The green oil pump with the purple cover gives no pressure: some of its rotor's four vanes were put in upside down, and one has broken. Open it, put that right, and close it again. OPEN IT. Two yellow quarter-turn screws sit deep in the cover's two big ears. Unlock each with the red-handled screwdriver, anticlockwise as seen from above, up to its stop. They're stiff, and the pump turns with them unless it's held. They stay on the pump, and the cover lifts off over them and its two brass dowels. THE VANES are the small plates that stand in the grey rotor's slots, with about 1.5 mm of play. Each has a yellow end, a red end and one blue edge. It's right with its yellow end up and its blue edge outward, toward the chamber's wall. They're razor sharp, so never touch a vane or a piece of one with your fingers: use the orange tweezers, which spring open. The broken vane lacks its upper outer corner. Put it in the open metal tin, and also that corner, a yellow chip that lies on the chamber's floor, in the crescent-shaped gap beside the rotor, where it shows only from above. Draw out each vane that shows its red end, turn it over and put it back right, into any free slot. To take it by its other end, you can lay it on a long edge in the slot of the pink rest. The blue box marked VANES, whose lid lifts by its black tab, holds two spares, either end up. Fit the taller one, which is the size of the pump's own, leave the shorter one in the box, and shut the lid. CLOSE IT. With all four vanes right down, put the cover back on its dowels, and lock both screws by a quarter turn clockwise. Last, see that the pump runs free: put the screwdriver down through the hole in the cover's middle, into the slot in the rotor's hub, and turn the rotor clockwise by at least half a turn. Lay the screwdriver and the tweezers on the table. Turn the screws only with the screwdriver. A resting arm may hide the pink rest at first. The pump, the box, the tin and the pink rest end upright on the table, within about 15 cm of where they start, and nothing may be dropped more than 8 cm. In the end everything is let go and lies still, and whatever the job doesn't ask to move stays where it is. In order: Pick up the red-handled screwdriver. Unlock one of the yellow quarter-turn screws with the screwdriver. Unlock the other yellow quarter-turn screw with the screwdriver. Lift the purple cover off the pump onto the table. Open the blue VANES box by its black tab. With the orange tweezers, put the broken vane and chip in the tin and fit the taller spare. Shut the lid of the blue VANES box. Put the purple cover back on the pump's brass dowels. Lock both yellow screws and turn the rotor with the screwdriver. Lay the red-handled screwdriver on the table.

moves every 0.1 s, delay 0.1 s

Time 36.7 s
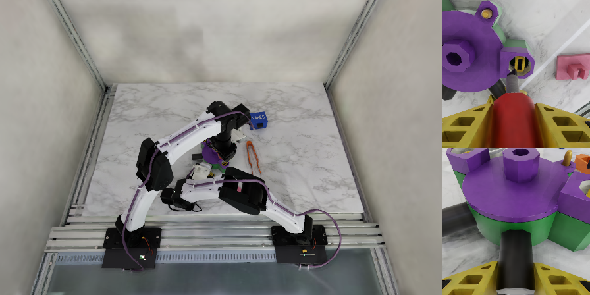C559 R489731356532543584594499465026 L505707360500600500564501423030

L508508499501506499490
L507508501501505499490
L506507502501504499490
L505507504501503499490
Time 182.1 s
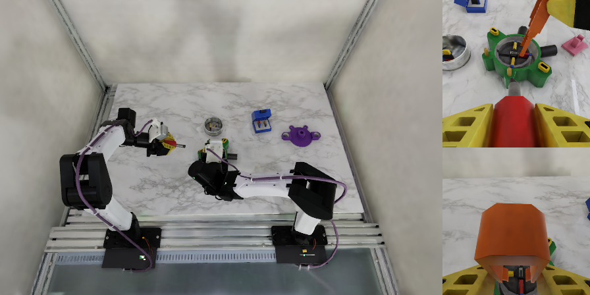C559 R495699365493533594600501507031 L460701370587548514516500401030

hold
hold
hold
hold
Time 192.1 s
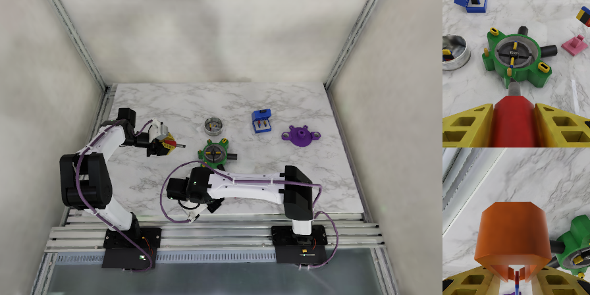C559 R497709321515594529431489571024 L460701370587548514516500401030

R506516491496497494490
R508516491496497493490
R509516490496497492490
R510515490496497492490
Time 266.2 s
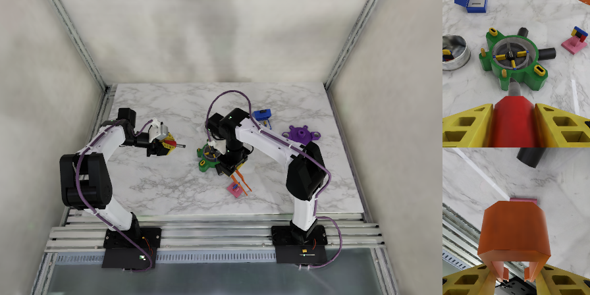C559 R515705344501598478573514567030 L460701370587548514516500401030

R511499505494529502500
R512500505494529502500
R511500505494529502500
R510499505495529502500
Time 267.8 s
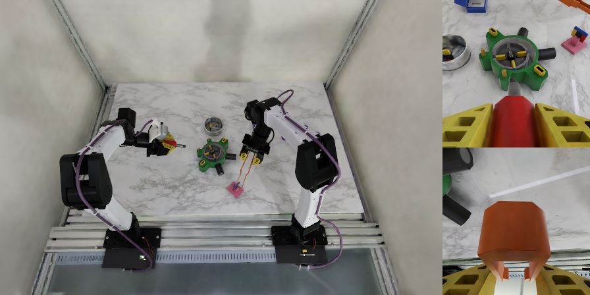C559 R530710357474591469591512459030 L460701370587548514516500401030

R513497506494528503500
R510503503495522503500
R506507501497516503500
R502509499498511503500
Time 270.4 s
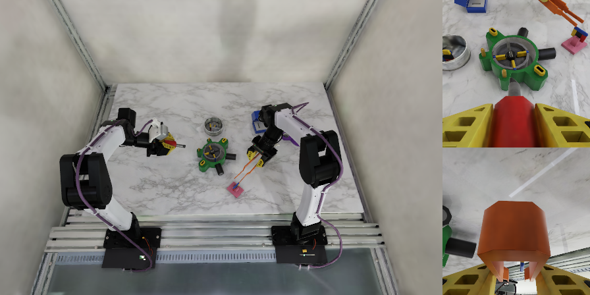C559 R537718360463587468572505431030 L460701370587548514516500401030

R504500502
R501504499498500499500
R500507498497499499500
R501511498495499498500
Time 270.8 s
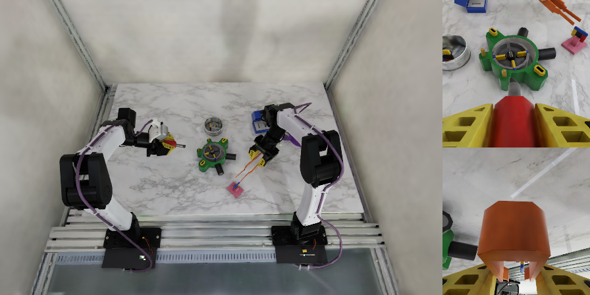C559 R538719360463587468571504430030 L460701370587548514516500401030

R501512498495499498500
R501512498495499498500
R500510498495499498500
R500506499497499499500
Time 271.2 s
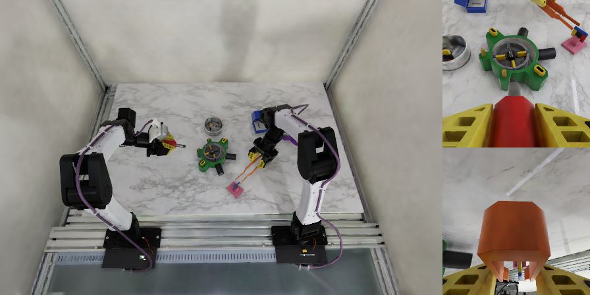C559 R538723359465586463571499430030 L460701370587548514516500401030

R500506499497499499500
R500505499497499499500
R500506499497499499500
R500507499497499499500
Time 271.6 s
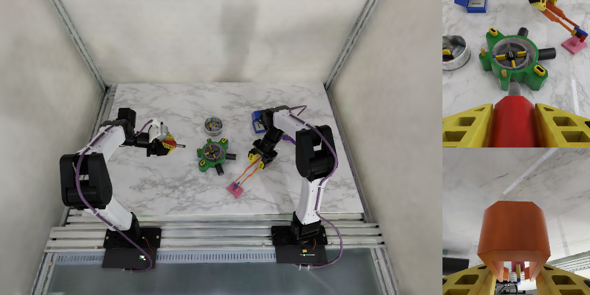C559 R538725359465585460571496430030 L460701370587548514516500401030

R500507500497499499500
R500506500497499499500
R500504500
hold
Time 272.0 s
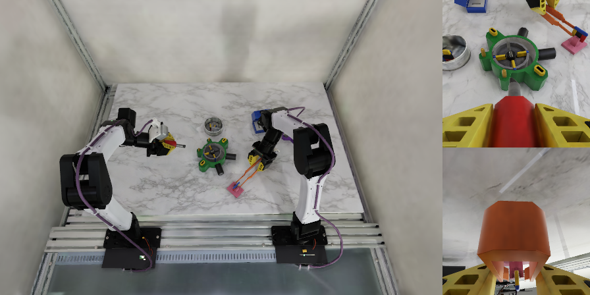C559 R538728358466584457571492430030 L460701370587548514516500401030

R499498502
R499498502
R499498502
R500498502
R500498502
R500498500
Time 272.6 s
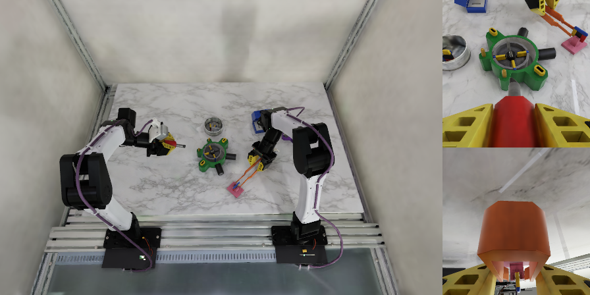C559 R538728359466584457571493430030 L460701370587548514516500401030

R500498499
R501499498
R501499498
R501499497
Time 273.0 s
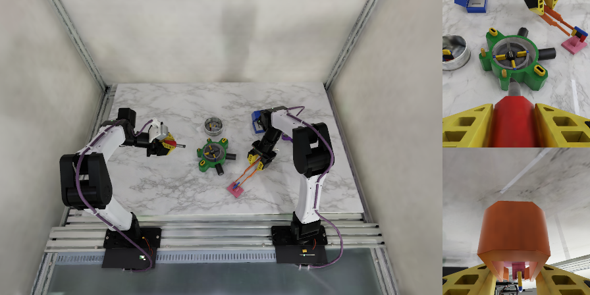C559 R538728360466584458571493430030 L460701370587548514516500401030

R501499497
R501499497
hold
hold
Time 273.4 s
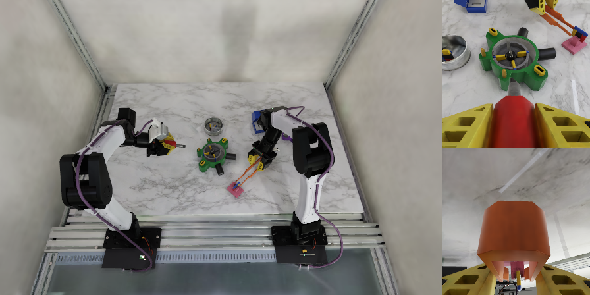C559 R538727359466584457571492430030 L460701370587548514516500401030

hold
hold
R500500500500500500470
R500500500500500500470
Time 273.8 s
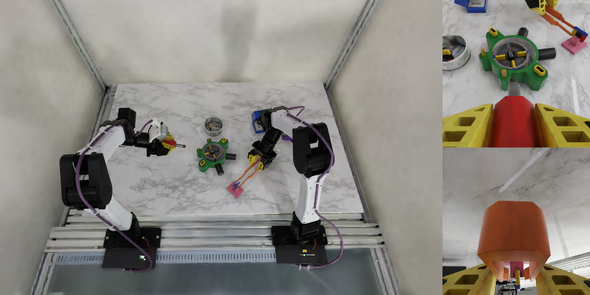C559 R538727359466583456571492430023 L460701370587548514516500401030

R500501501501500499478
R500501501501500500478
R500501501501500500478
R500494501
R499487500
R499481500
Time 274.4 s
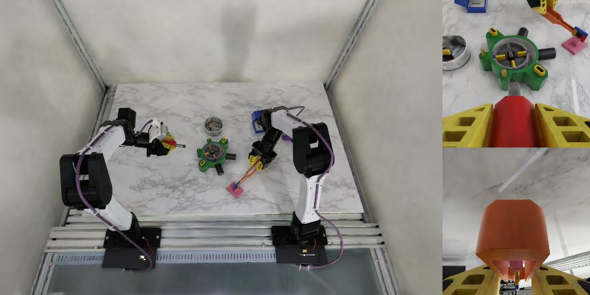C559 R538727359466583456571492430023 L460701370587548514516500401030

R499475500
R500475499
R500477498
R500478497
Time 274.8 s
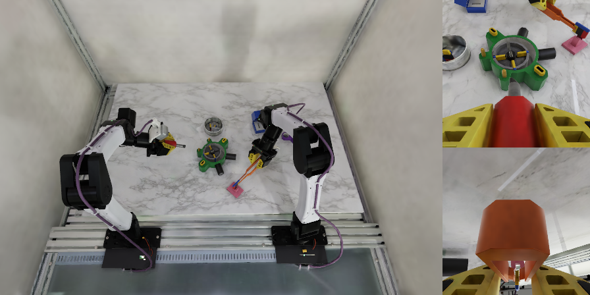C559 R538724359466583455571491430023 L460701370587548514516500401030

R500477498
R497475501505497503490
R495472504508493506490
R491472506511488511490
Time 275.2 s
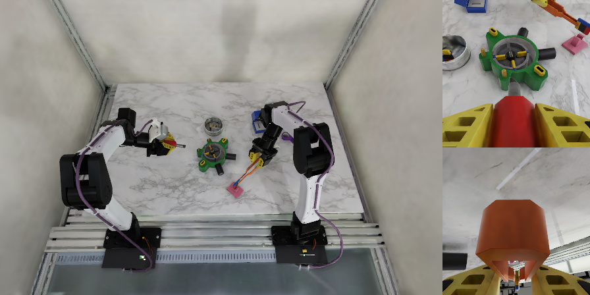C559 R538721360467583455572492431023 L460701370587548514516500401030

R488472507513484514490
R486473507514481517490
R483473507514480519490
R481473506514479520490
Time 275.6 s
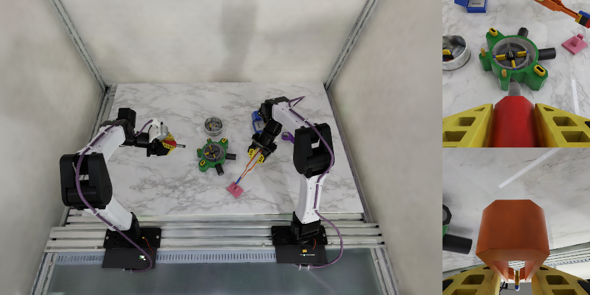C559 R536717363464584459582507444023 L460701370587548514516500401030

R481475506514479520490
R481476505515479520490
R481478505514479520490
R480478506515479520490
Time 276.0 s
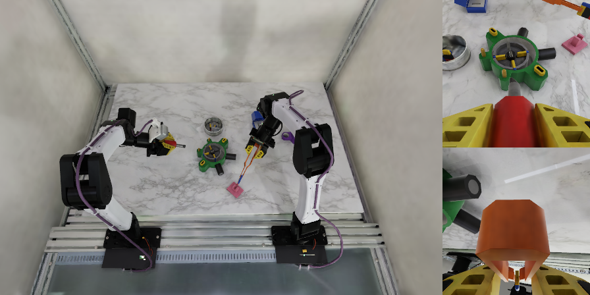C559 R532712365459583461589527463023 L460701370587548514516500401030

R479478507515479520490
R480479507515480520490
R480481506515480520490
R480482506515480519490
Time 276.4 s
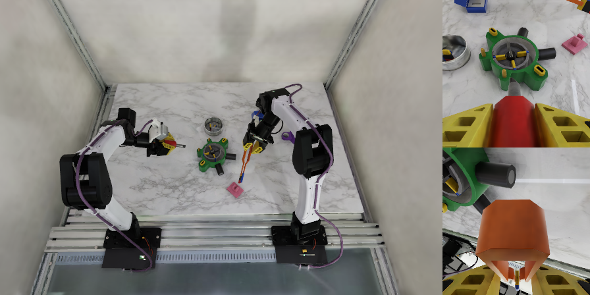C559 R529707368454581465589544486023 L460701370587548514516500401030

R479483507515479519490
R479482507516479519490
R479484507515479519490
R480486506515480519490
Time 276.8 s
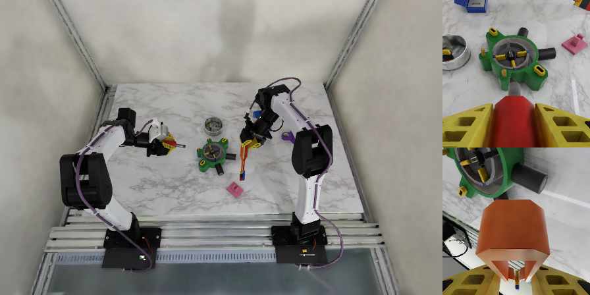C559 R525703370449580467582556511023 L460701370587548514516500401030

R479486507515480519490
R479485507516480519490
R479484507517480520490
R479484507517480520490
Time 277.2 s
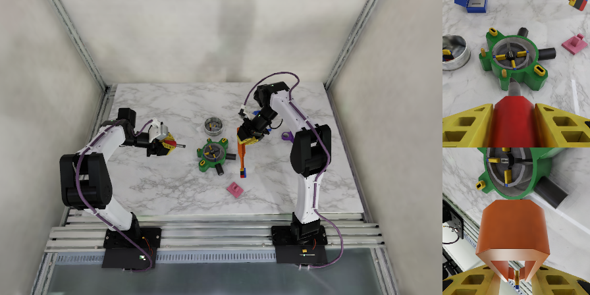C559 R522700372445577469570563534023 L460701370587548514516500401030

R479484507517480519490
R478484507518480519490
R478484506518480519490
R479483506518480519490
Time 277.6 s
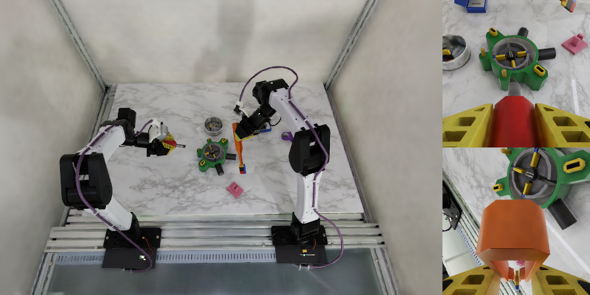C559 R518697374441575470553564556023 L460701370587548514516500401030

R479483507519480520490
R479483506519481520490
R479484505519481520490
R479483506520481519490
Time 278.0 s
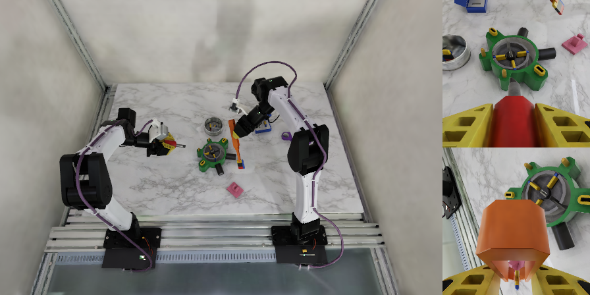C559 R516694375437572471533559574023 L460701370587548514516500401030

R479482507520481520490
R479483507521481520490
R479483506520481520490
R479484505520482519490
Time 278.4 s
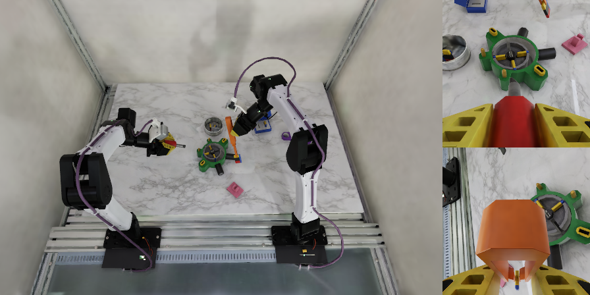C559 R513690377433568472511547588023 L460701370587548514516500401030

R479483506521482520490
R479483505521482520490
R479483506522482520490
R479483506523482520490
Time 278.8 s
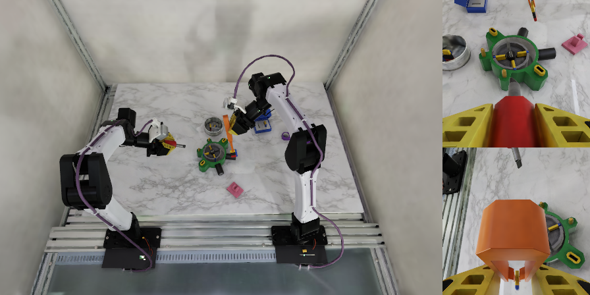C559 R510688378429565472491531595023 L460701370587548514516500401030

R479483505523482520490
R479484506523483520490
R479485507524483521490
R481495507519487518490
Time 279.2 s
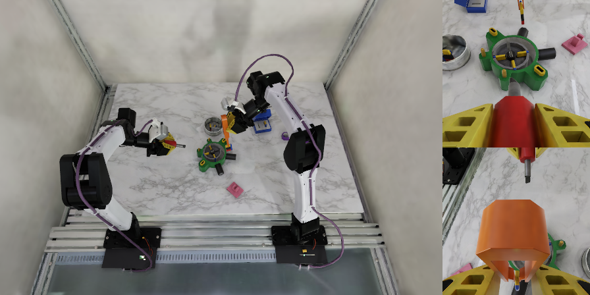C559 R507685378426561472473511596023 L460701370587548514516500401030

R483502507515490515490
R485508506510493512490
R486507505507495511490
R486505504505496510490
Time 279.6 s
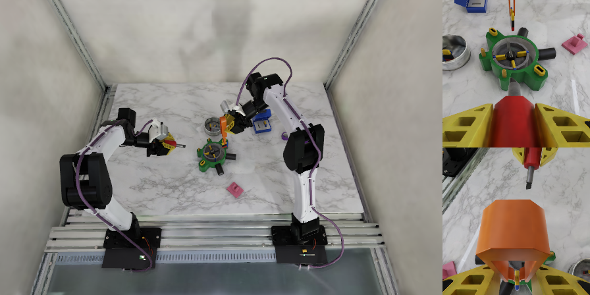C559 R506688379425560472466501594023 L460701370587548514516500401030

R486504503504497509490
R485504502502497508490
R485505502501497507490
R485505502500497507490
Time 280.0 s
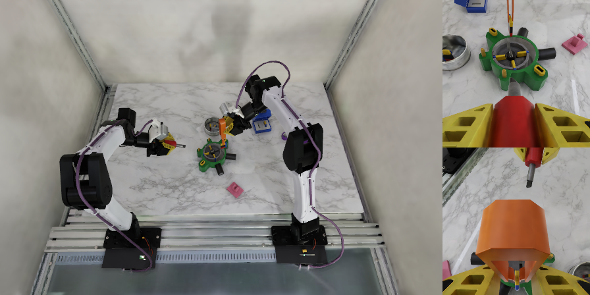C559 R505690378425559471464500593023 L460701370587548514516500401030

R487504502501498507490
R488500503501498507490
R489497503502499507490
R489496503502499507490
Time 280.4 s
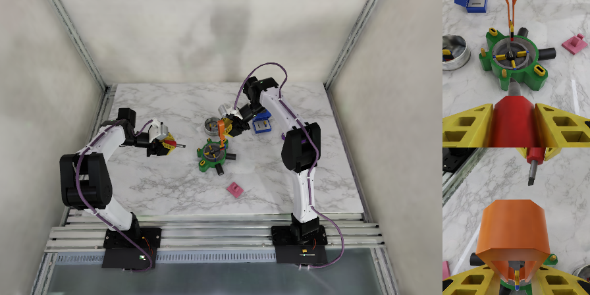C559 R504692378425559470463501593023 L460701370587548514516500401030

R489496502502499507490
R489496502502499507490
R491497502501499507490
R494498501500499505490
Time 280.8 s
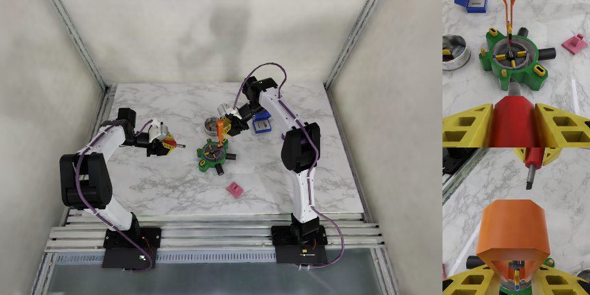C559 R502691379423557470462498593023 L460701370587548514516500401030

R497499501
hold
hold
hold
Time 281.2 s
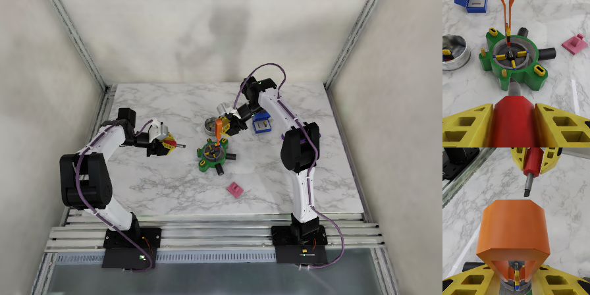C559 R501691379422554470462497593023 L460701370587548514516500401030

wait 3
R501500499
hold
hold
R501503500498501499490
R500506500
R500507500497501499490
R500510501497500499490
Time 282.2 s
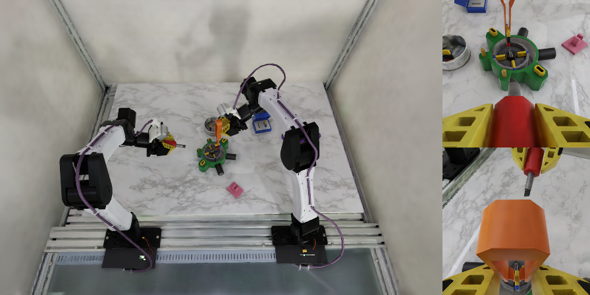C559 R501692379422554469462497592023 L460701370587548514516500401030

R500511502497500499490
R500510502497500499490
R500508502497501499490
R500506501
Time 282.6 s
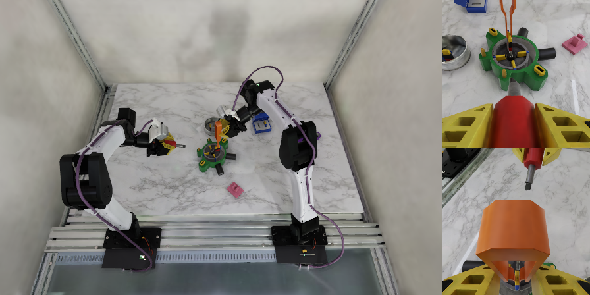C559 R501695379422554467462501592023 L460701370587548514516500401030

R500506501498501499490
R500508502497500499490
R499510502497500499490
R499510502
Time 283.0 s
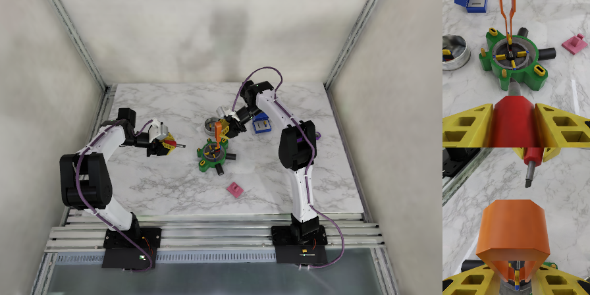C559 R501698380423554466462503592023 L460701370587548514516500401030

R500507501
R500506501
R500507501499500499490
R499509502
